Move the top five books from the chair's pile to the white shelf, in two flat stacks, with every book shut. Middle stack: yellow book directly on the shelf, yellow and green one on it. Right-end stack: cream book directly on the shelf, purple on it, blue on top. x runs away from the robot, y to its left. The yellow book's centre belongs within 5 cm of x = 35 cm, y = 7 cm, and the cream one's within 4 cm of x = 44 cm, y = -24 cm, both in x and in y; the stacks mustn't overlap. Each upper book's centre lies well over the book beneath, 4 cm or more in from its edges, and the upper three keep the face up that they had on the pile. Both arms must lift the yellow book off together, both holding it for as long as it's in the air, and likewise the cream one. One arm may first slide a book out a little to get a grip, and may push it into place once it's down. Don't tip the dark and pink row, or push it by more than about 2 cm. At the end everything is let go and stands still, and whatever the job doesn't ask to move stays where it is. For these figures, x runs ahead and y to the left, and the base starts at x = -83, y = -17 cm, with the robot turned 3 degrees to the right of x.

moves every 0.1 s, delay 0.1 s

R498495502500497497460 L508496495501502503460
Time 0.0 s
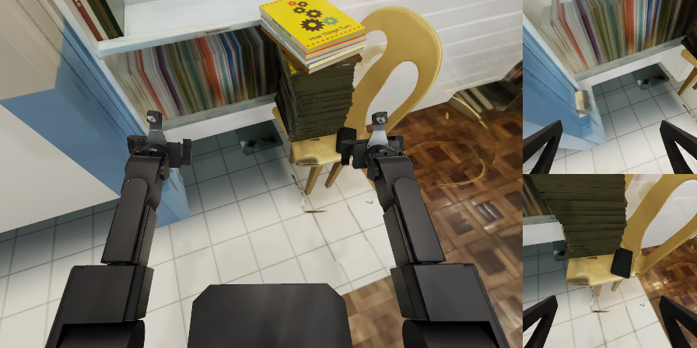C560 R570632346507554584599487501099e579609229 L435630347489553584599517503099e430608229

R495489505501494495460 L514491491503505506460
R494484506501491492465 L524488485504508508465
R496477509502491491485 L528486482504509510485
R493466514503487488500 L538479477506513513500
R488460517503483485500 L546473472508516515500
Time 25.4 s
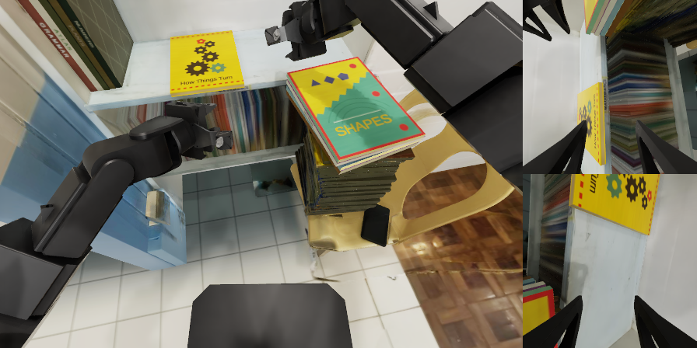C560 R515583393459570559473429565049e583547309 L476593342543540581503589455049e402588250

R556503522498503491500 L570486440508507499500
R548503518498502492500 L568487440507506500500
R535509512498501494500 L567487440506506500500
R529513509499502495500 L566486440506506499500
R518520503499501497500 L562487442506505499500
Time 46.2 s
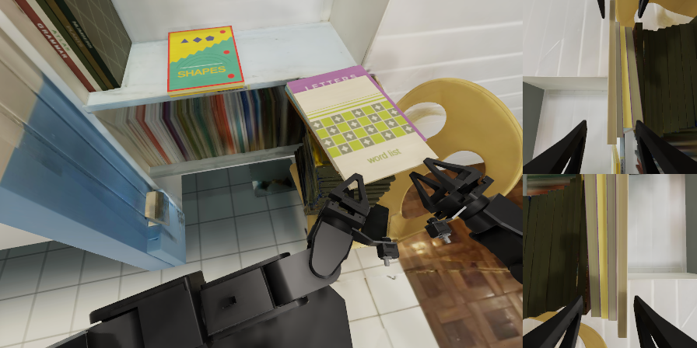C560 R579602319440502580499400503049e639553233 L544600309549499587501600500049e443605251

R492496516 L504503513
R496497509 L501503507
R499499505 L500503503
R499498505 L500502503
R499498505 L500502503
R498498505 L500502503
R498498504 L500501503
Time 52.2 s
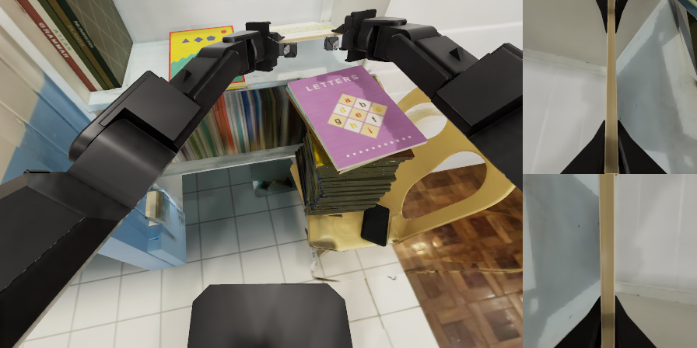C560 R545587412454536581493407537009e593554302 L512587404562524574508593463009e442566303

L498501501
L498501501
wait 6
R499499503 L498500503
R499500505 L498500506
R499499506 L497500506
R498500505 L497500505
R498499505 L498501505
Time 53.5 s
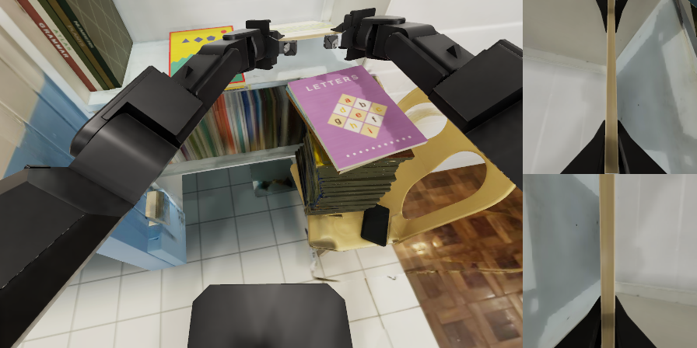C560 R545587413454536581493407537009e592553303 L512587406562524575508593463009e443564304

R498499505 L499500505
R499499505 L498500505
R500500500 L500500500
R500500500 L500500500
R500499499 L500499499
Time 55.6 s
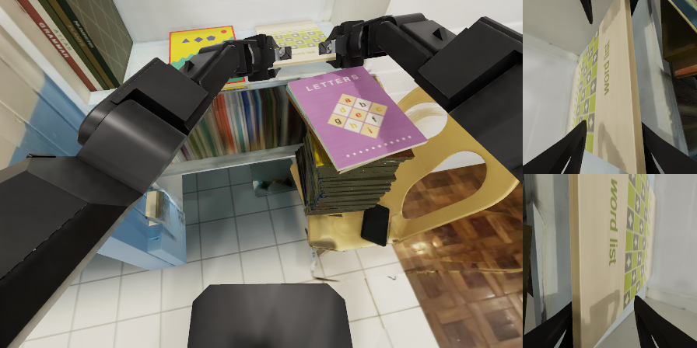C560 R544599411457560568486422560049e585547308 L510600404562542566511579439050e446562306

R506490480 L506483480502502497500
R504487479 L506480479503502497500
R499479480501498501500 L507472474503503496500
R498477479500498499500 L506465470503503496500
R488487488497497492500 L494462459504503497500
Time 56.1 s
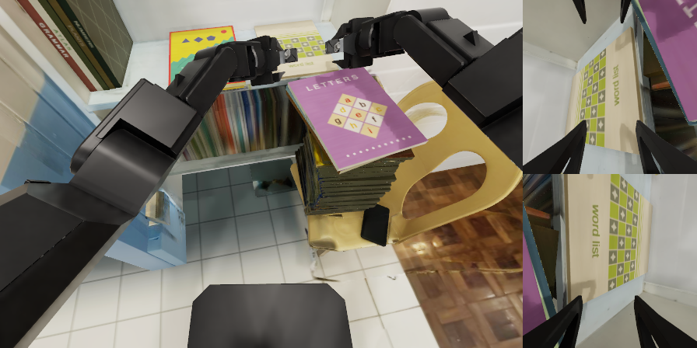C560 R546593403458561567485422561049e595549303 L512595395562544566512577438050e439570299

R479498496493496487500 L486464448504503497500
R476502505493496486500 L473472442505503497500
R470501509495496488500 L466479439505503497500e451523456
R482514504496498492500 L466483447504502497500e455515460
R495525500496500495500 L471486454504502499500
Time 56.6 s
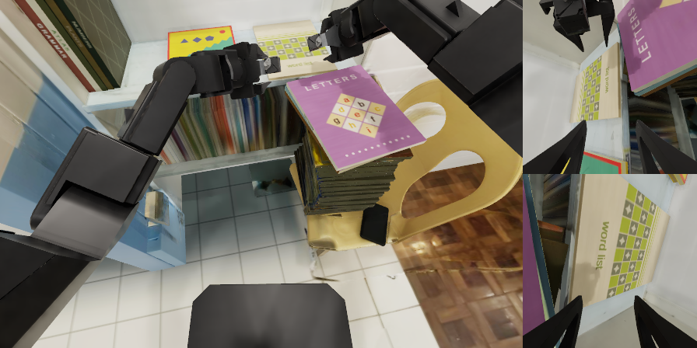C560 R537592402468574559468432566049e588543308 L499587372562542566513577438050e423581284

R504525498497501497500 L485485465504503498500
R503522497 L493487472503504498500
R500517495 L498490483502503498500
R500516494 L501492490
R499512495 L503495492
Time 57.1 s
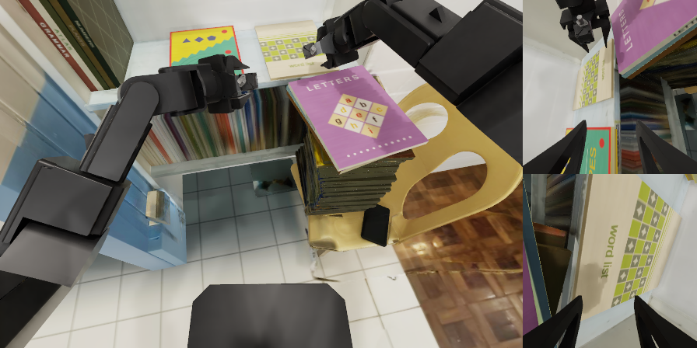C560 R537597403471575559466434568049e585544310 L491585361563541566513579439050e414584274

R499509496 L503496493
R498509496 L503496492
R498509496 L503496492
R498508496 L501497495
R499505498 L500497498
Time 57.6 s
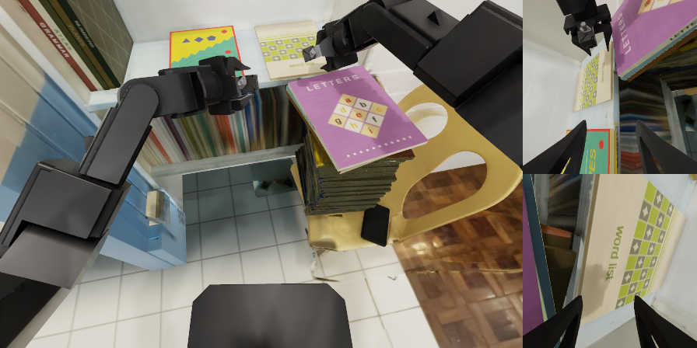C560 R537599402471576558466435568049e585544309 L492584360564540566513579440050e414584273

L500498499
hold
hold
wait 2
R509500490500502500500
R518501481500504500500
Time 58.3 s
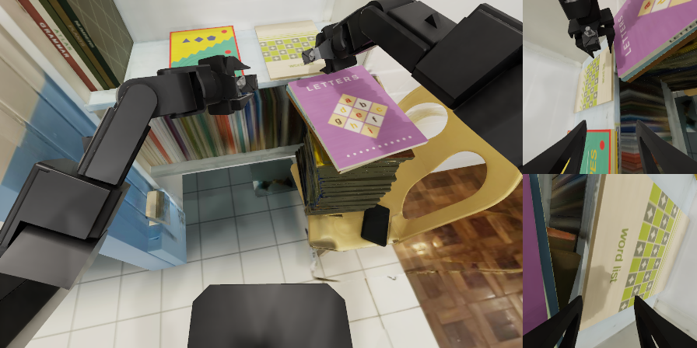C560 R538600401472577558466436569049e585545309 L492584359564539566513579440050e413584273

R515503473
R519505472
R515507470
R513507469
R512507473
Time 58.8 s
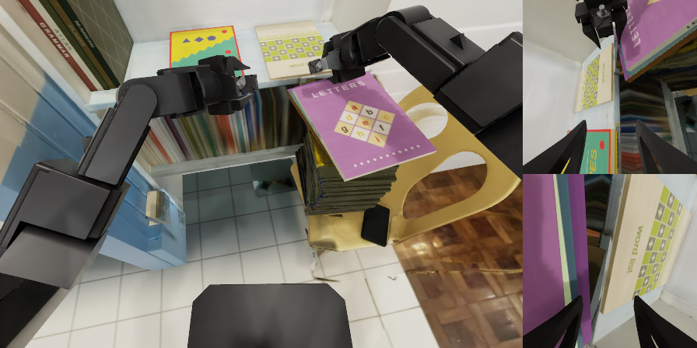C560 R541600391472575560468434568049e595552302 L492584359564539566513579440050e413584273

R512508478
R510496484
R510484487
R513473481502501501500
R515463474507501503500
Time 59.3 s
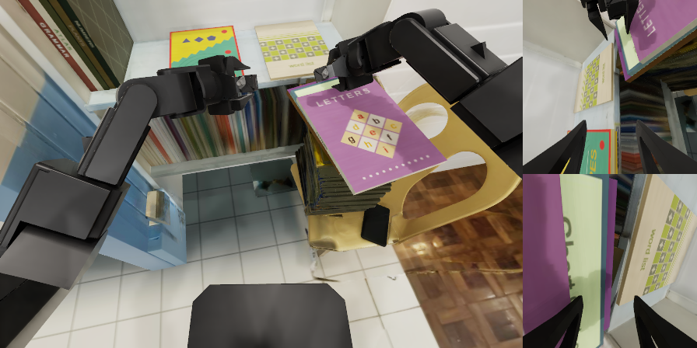C560 R543598383473577557468437570049e602555296 L492584359564539566513579440050e413584273

R520473455512500504500
R522486442515500505500
R523496427515499506500
R523494424515499506500
R522488424517499506500
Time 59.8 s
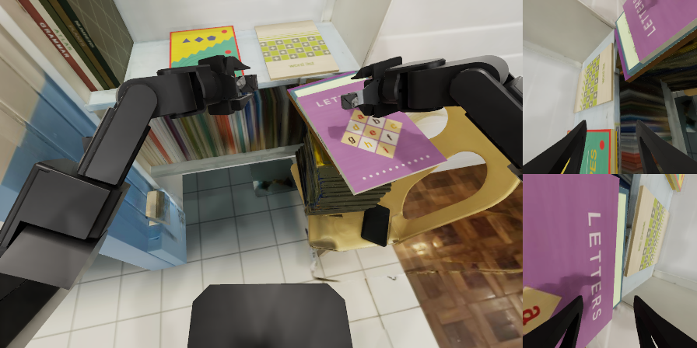C560 R553592360468561572477421557049e620562271 L492584359564539566513579440050e413584273

R522489424517499505500
R522492422515498504500
R521494423514498504500
R519497431513499504500
R517505437511499504500
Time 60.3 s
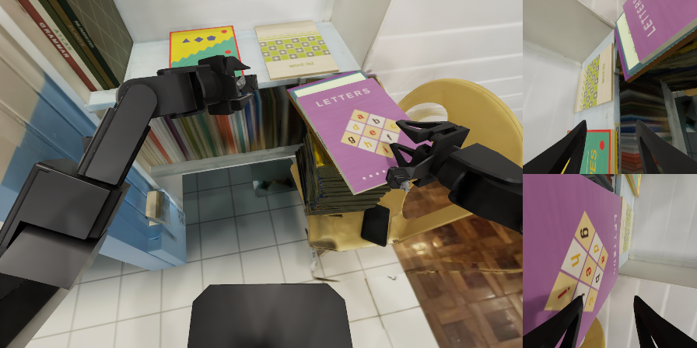C560 R565590325464532588488405530049e637556234 L492584359564539566513579440050e413584273

R512519455513499506500e498502459
R511535470514500505500e484530461
R513544495512505506500
R509544507509504505500
R503524522506503501500
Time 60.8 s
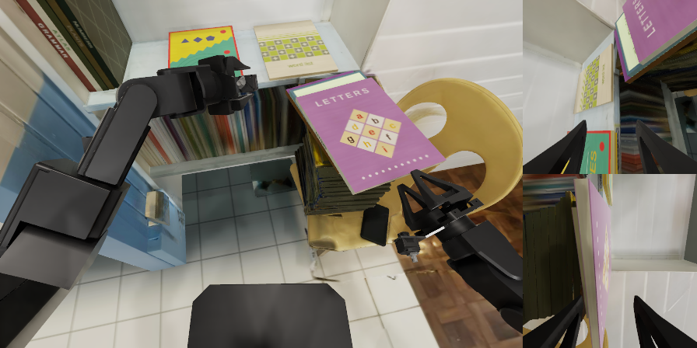C560 R568600308459504591500400504049e634561216 L492584360564539566513579440050e413584273

R498509533501503499500
R494492532
R494489528
R497495515
R500496507
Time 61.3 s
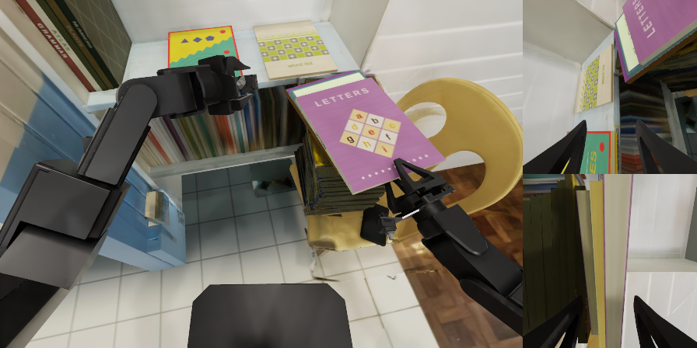C560 R565604319461501592499400501049e628572220 L492584359564539566513579440050e413584273

R501498503
R501498503
R501498503
R501497503
R501497503
R501498502
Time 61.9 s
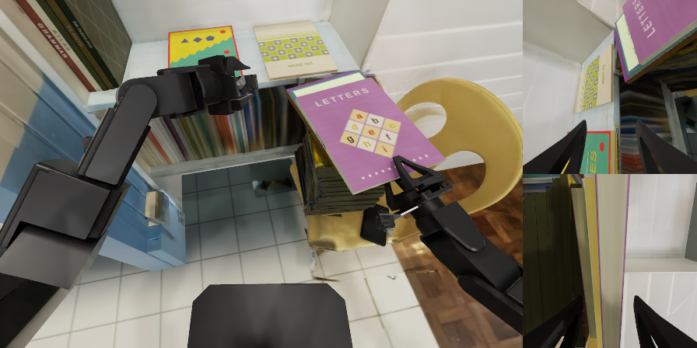C560 R565603320461501592500400501049e628572221 L492584359564539566513579440050e413584273

hold
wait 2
R502499497501500500493
R503499495501500500493
R502502495499500499460
R501502496499500499460
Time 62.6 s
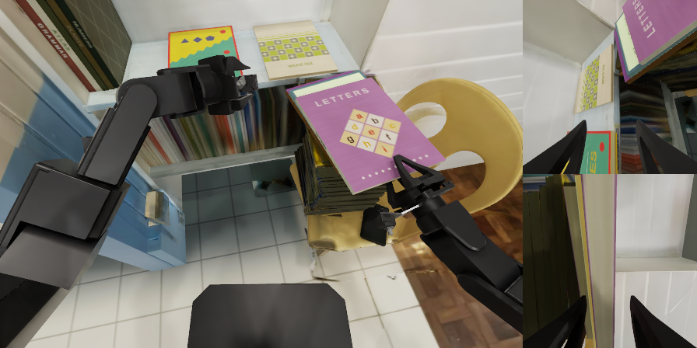C560 R565602320461499592501400499035e628572221 L492584359564539566513579440050e413584273

R501501496500500500473
R501500496500500500489
R501501496500500500489
R500500496500499500489
R500501496
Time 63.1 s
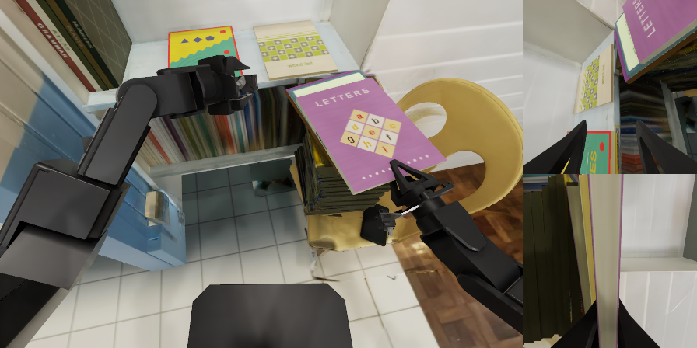C560 R566603320461499592501400500012e628572221 L492584359564539566513579440050e413584273

R500501497
R500494498498500499490
R500487498497500499490
R499471499495499498490
R499458500493499498490
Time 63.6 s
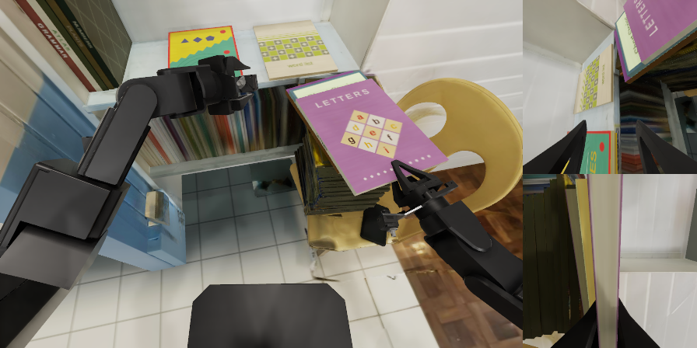C560 R566601319461504592499400504012e630569222 L492584359564539566513579440050e413584273

R493448510494500497490
R485443521495500497490
R472447542498500500490
R466454555501501500490
R462461564502503502490
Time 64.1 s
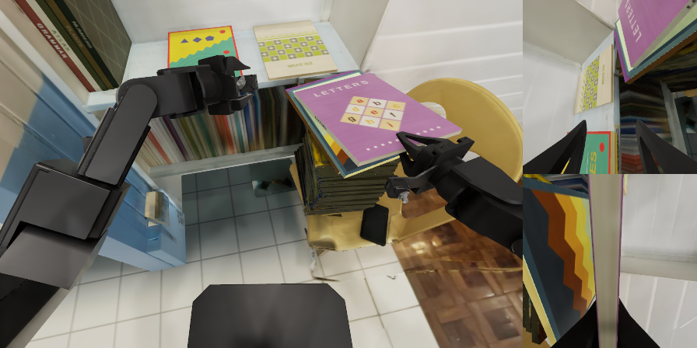C560 R563587328467525591491403524012e634561233 L492584359564539566513579440050e413584273

R458464566502502503490
R464470569501503502490
R469471573501504502490
R470477573500504502490
R469481573500503501490
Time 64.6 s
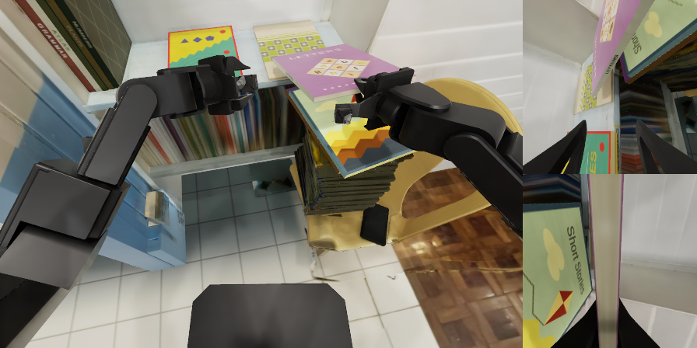C560 R545580358472532590491405530012e617573264 L492584359564539566513579440050e413584273

R472485573500503501490
R475487574501504500490
R479488566501503500490
R479488558501502501490
R484488546
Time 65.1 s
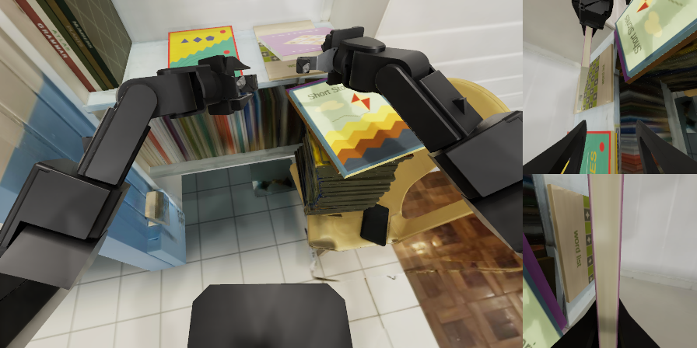C560 R533582388476536590492407535012e597571288 L492584359564539566513579440050e413584273

R487489539502502501490
R489493531
R489496528
R491500522
R491501518
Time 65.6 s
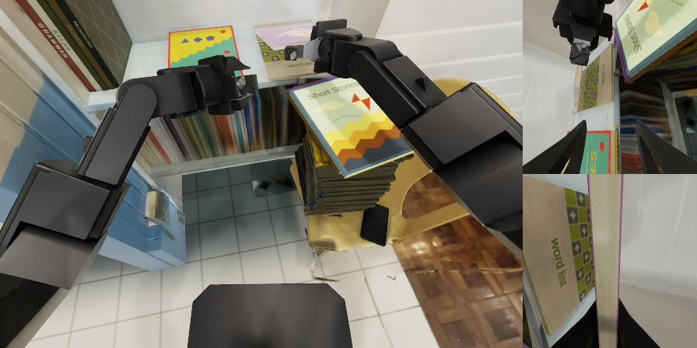C560 R530586402478535591493406535012e587568297 L492584359564539566513579440050e413584273

R493498511
R494495506
R494494504
R495494504
R494494504
R495494504
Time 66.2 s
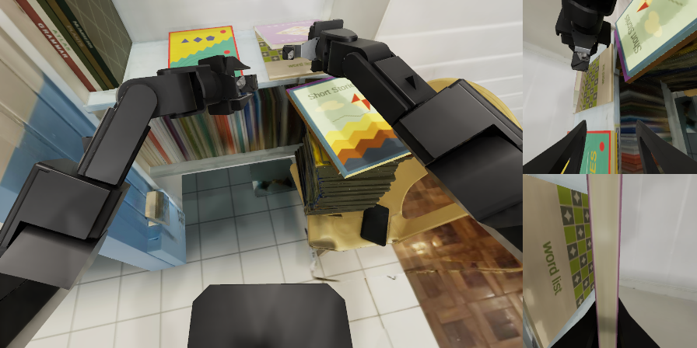C560 R529587405478534591494406534012e584567298 L492584359564539566513579440050e413584273

R495494502
R495495501
R496495501
R496495501
R497496500
R498496500
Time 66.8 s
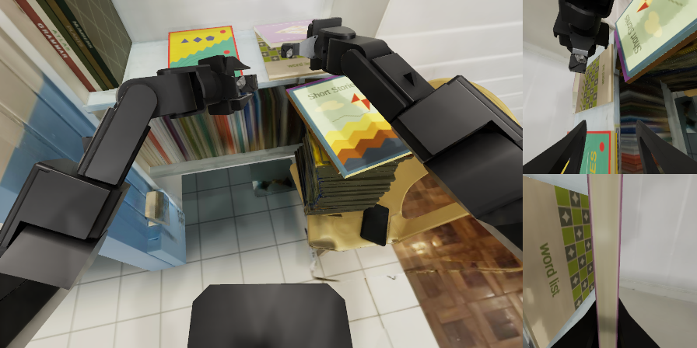C560 R529586406478535591493406534012e584566299 L492584359564539566513579440050e413584273

R498497500
R499497500
R499498500
R499498500
hold
R499498500
R499498500
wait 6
R499498503
R499498505
R500499507
R503499508
R506500508
R506500508
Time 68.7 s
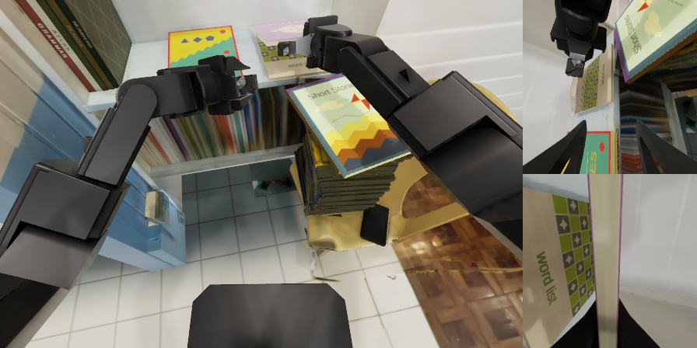C560 R526586407476534591493406534012e582565300 L492584359564539566513579440050e413584273

R506500507
R505500507
R505500507
R505500508
R506500508
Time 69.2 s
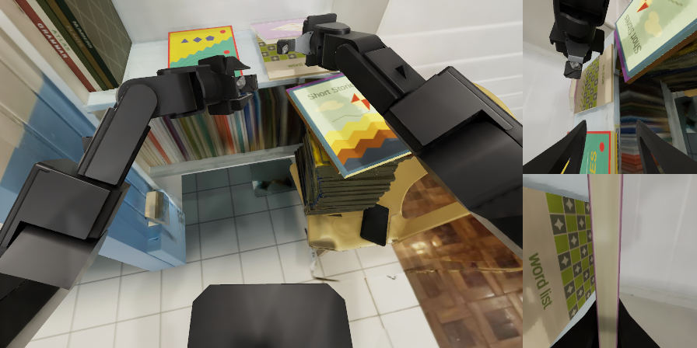C560 R526586409477534591493406534012e580564302 L492584359564539566513579440050e413584273

R506500508
R506500507
R500500500500500500490
R500500500
hold
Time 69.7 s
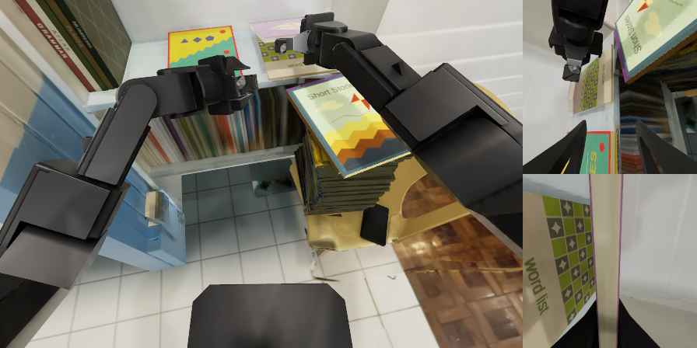C560 R525586410476534591493406534012e579563303 L492584359564539566513579440050e413584273

hold
R502504501
R502507501499502499490
R503512498496502499515
R502515496493502499515
R503523496489501498527
R505526498486501498516
R508527501485502497518
R509528502486502497511
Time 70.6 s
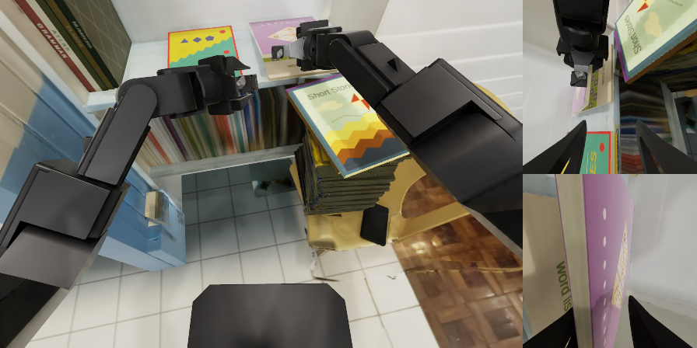C560 R524593408478549585490413547041e576562304 L492584359564539566513579440050e413584273

R508528500488502498506
R508528499489502498500
R508519495493502498500
R508509493497502499500
R508504489
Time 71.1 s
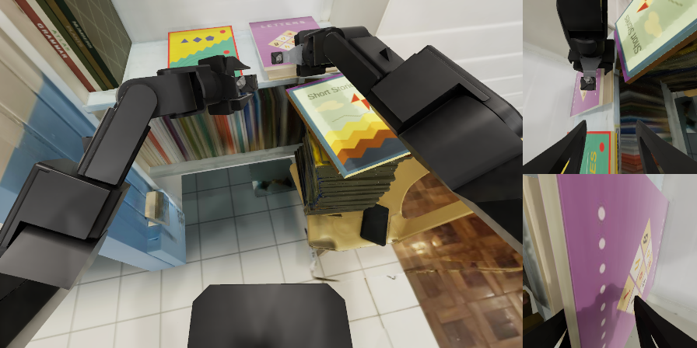C560 R524602408480561576487421560049e573559307 L492584359564539566513579440050e413584273

R508505485
R514504483
R518503483
R520493482498501500500
R521487480497499500500
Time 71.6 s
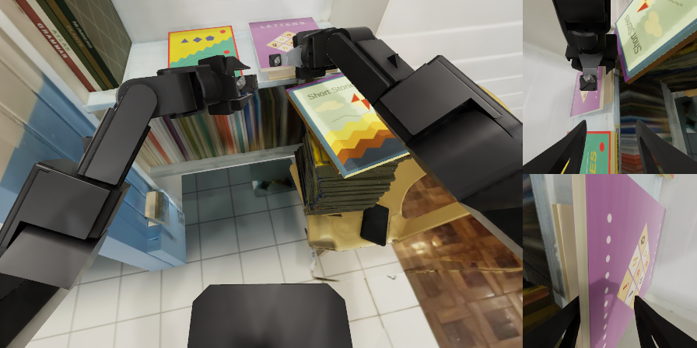C560 R523599401479562576486422561050e577561304 L492584359564539566513579440050e413584273

R530489487494493497500
R539498493490488495500
R546505502490491492500
R547510506490494492500
R538527500491497493500
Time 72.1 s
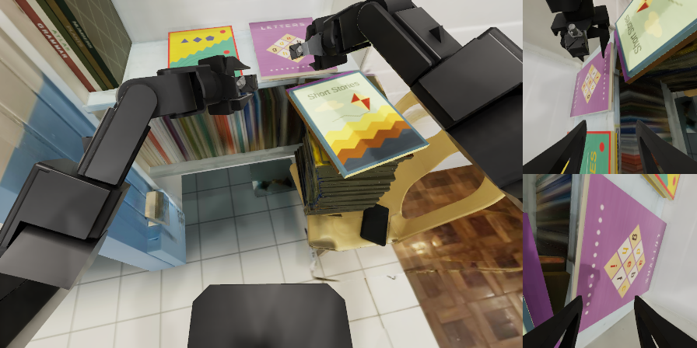C560 R529592397467570563471429564050e587554305 L492584359564539566513579440050e413584273

R535535498493500494500
R528536496494502496500
R527535496496504497500
R522526496497504498500
R520524493496503498500
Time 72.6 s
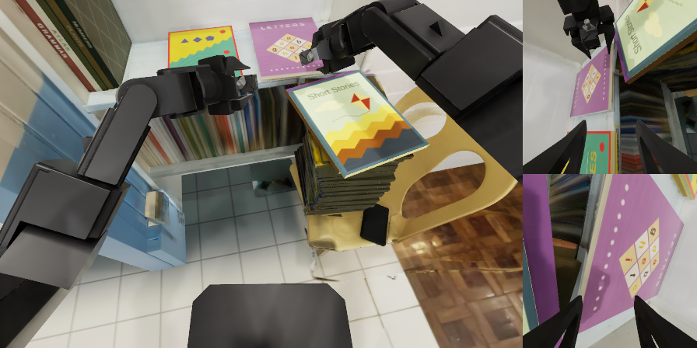C560 R534597398467573559464432564050e587549307 L492584359564539566513579440050e413584273

R520523493495503498500
R520522494496504498500
R521521495496504498500
R520521494496503498500
R518516496497503498500
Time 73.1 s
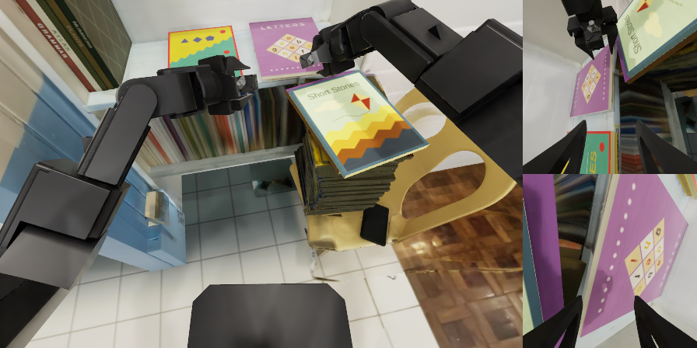C560 R535600398468575558464433565050e587550306 L492584359564539566513579440050e413584273

R511509498498502499500
R503503499
hold
hold
R503501492
R508502485
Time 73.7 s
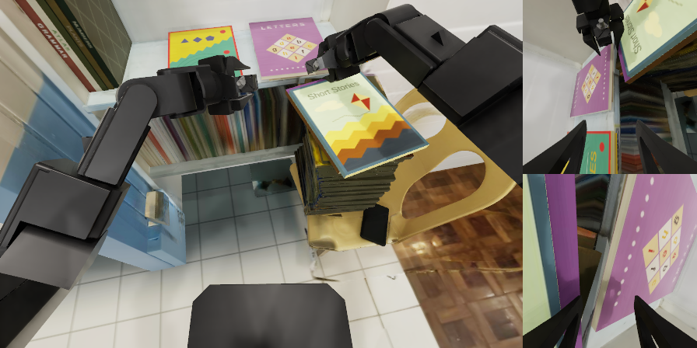C560 R539603397470576557465435568050e590551305 L492584359564539566513579440050e413584273

R510504477
R510508472
R506508474
R504508476
R502495483
